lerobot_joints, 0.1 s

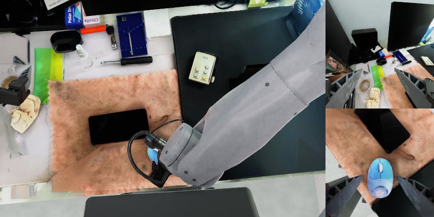R joints -9 -72 -47 -125 117 11 -52, 171 -7 25, 12 17 -98, 81 -59 0, 81. L joints 163 -28 -131 -132 -65 19 6, 350 296 194, 76 -22 -61, -27 -96 1, 83. Camera 85 5 859, 23 -1 -97, -6 -100 0
{"right_j1.pos": -8.9, "right_j2.pos": -72.1, "right_j3.pos": -47.4, "right_j4.pos": -124.5, "right_j5.pos": 116.9, "right_j6.pos": 10.6, "right_j7.pos": -52.3, "right_grip.pos": 98, "left_j1.pos": 162.8, "left_j2.pos": -28.3, "left_j3.pos": -131.3, "left_j4.pos": -132.4, "left_j5.pos": -64.7, "left_j6.pos": 19.2, "left_j7.pos": 6.3, "left_grip.pos": 100}

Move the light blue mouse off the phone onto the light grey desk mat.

{"right_j1.pos": -8.8, "right_j2.pos": -72.0, "right_j3.pos": -47.4, "right_j4.pos": -124.7, "right_j5.pos": 117.0, "right_j6.pos": 10.5, "right_j7.pos": -52.5, "right_grip.pos": 100, "left_j1.pos": 162.8, "left_j2.pos": -28.3, "left_j3.pos": -131.3, "left_j4.pos": -132.4, "left_j5.pos": -64.7, "left_j6.pos": 19.2, "left_j7.pos": 6.3, "left_grip.pos": 100}
